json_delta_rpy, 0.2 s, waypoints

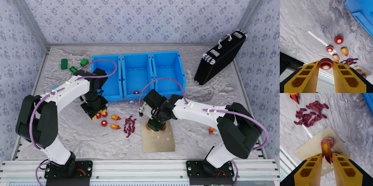R 195 -70 60, 10 22 -97, 86 -51 -3, 23. L 229 191 90, -15 -2 -99, 63 -78 -8, 29. Camera -164 -2 934, 52 0 -86, -1 -100 0

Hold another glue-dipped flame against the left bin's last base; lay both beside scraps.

{"right": {"position": {"x": 1.1, "y": -3.8, "z": -4.5}, "rotation": {"roll": -0.5, "pitch": -1.0, "yaw": -2.0}, "grip": 0.00}, "left": {"position": {"x": -22.1, "y": -2.8, "z": -2.3}, "rotation": {"roll": -3.1, "pitch": -1.7, "yaw": 6.4}, "grip": 0.00}}
